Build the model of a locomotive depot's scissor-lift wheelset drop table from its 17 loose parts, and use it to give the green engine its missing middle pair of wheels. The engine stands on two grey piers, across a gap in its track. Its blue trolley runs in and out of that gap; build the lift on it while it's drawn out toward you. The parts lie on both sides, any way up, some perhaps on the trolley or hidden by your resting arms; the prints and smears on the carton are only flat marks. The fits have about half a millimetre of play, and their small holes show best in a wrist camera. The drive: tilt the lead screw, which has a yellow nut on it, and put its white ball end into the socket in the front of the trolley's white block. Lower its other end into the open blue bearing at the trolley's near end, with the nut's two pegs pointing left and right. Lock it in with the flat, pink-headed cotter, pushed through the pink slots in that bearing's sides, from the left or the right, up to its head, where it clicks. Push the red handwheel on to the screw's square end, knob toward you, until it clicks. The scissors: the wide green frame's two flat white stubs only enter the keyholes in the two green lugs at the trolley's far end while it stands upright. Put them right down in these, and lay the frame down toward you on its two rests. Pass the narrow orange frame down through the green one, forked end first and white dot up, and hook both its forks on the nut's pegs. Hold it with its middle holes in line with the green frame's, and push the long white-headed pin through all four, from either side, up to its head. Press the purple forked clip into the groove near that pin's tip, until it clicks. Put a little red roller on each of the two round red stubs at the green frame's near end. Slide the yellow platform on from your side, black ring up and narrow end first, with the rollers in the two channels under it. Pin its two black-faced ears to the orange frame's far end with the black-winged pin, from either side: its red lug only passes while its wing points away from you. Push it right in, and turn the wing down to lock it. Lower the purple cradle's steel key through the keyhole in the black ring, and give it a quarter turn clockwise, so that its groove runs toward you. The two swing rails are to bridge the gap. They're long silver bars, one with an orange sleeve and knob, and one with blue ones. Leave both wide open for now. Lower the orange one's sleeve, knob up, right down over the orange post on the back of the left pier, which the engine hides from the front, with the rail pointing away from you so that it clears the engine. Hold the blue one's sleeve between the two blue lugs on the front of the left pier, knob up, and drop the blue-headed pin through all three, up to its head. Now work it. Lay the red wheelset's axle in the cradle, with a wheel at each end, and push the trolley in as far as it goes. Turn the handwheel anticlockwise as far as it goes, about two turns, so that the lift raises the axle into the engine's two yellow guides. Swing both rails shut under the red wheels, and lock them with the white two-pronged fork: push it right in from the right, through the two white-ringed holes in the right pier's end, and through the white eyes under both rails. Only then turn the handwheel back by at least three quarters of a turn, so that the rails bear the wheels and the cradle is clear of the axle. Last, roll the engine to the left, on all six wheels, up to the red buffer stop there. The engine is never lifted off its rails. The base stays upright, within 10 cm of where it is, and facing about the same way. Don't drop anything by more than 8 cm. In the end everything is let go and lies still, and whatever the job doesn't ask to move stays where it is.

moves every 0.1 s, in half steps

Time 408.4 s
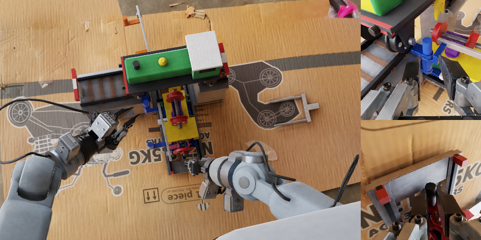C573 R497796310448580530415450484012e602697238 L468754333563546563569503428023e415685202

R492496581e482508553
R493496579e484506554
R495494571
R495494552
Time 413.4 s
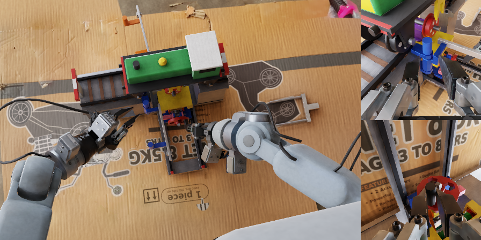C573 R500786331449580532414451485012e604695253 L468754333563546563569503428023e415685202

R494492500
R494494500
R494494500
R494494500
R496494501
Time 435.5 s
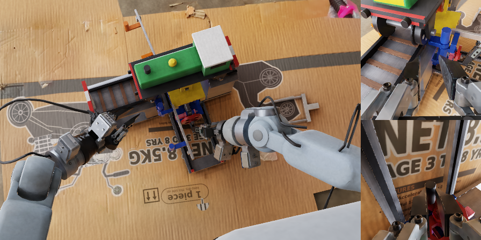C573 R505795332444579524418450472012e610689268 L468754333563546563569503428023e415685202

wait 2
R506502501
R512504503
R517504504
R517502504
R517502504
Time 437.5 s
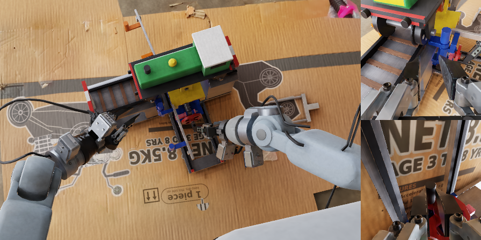C573 R506795332442578524419448472012e611688268 L468754333563546563569503428023e415685202

R515504506
R515504506
R515504506
R515504506
R515504506
R515504506
R515504506
R515504506
R515504506
R509502504500500498514
R504500501500500500510
R513490499500500500507
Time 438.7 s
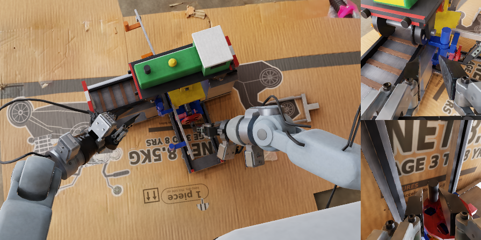C573 R507795332442578524419449472020e612688268 L468754333563546563569503428023e415685202

R516478494
R527462490
R531448483
R519464490
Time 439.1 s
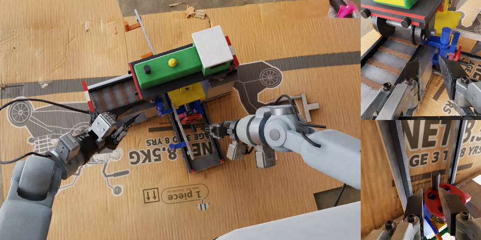C573 R513789330443578524419449472021e618684266 L468754333563546563569503428023e415685202

R500484494
R493494496
R495496497
R497496497
R497496497
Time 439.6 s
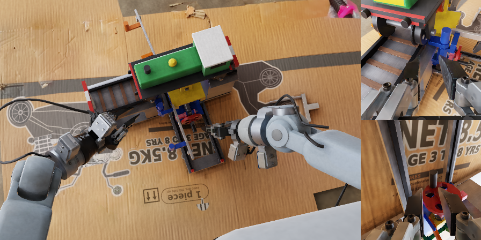C573 R513788330442578524419449472021e620684265 L468754333563546563569503428023e415685202

hold
hold
hold
hold
R515486500502496499540 L493482496500500500478
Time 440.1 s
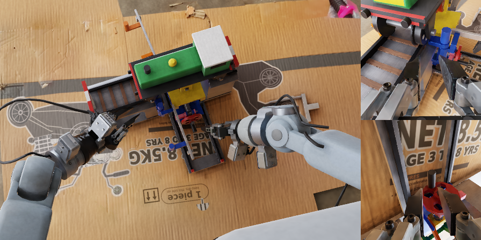C573 R513787330442578524419449471026e620683266 L468753333563546562569503428019e415685202

R531472500505492497540 L484464492498500501478
R552476507510482494530 L479456519495500505487
R559486511512474495511 L482456549495502505500
R555494512510478494500 L486458554497502503500
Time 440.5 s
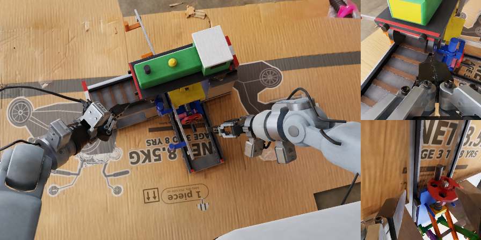C573 R522783331441578521423453458060e627676267 L464746337562550560569502427000e412683205

R555500512510480492500 L483476558
R553502509510478492500 L484494562497500503500
R558504515510480492500 L481496569e491500570
R558504515510478492500 L482496572497500503500e490496574
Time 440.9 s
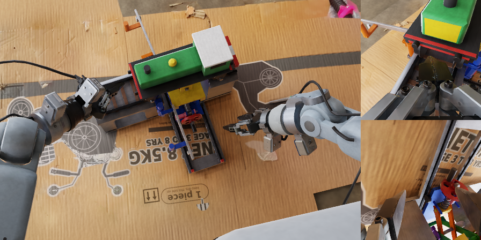C573 R532782332441579517429460443061e632670270 L461744350561552559569502427000e411684217

R560504515510476492500 L478502571
R560504517510478492500 L481498569497500503500
R560504517512480493500 L481502569
R558504515512478493500 L480500573498500501500
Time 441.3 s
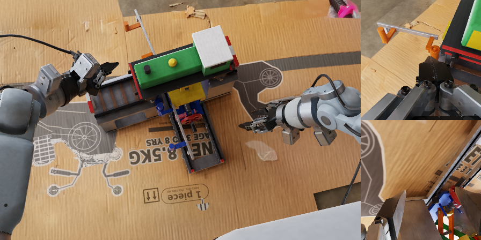C573 R542782334442581514438468429061e635665273 L457744363561554558568502427000e411684231

R559504513510478492500 L481502569495500503500
R560502515512478493500 L478504571e505482580
R562502516512478493500 L480506571495500503500e506478582
R558504515510480492500 L480510565495500503500
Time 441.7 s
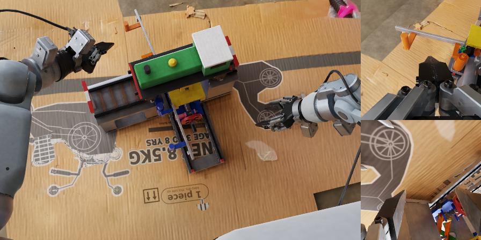C573 R553783337444582511449476417061e637660275 L453744377560557556568501427000e413681246

R564502518512476493500 L481514559495500503500
R572502516515470491500 L481524551495500505500
R560504515510482492500 L487516534
R558502515510482492500 L492516523495500503500
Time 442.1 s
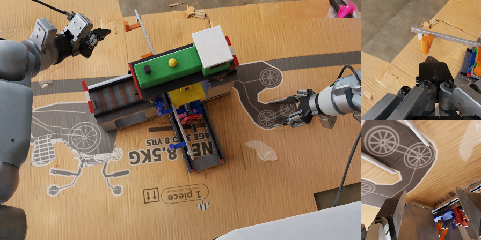C573 R564783339446584508463486408061e639656277 L450747386558560555568501427000e417678258

R563502514512472493500 L494522517495500503500
R558502515508480492500 L497516514
R560502517510482492500 L497508503
R564500514514472493500
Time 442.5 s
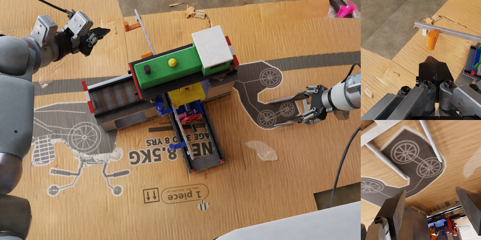C573 R575783341448585506480494402061e639654278 L450750388558561554568500427000e419677261

R559502513510480492500
R560502515508482492500e501478519
R561502511510474492500e500476523
R561502513510480492500
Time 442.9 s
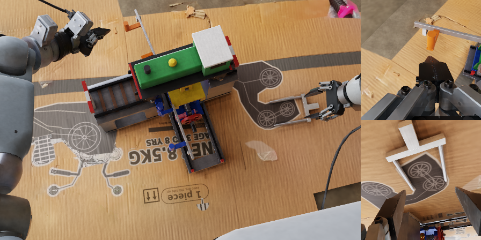C573 R586783344451587504496502400061e639651281 L450750388558561554568500427000e419677261

R553502511508484494500
R543502509507484496500
R543500511508486494500
R535502507505488495500e497480520
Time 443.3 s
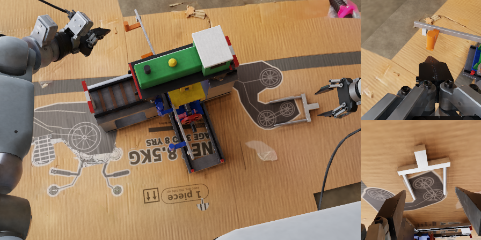C573 R593783345453588504507508401061e640649282 L450750388558561554568500427000e419677261

R528500505505490497500e496478524
R530500505503492495500
R524500504503494497500
R521500505502494499500
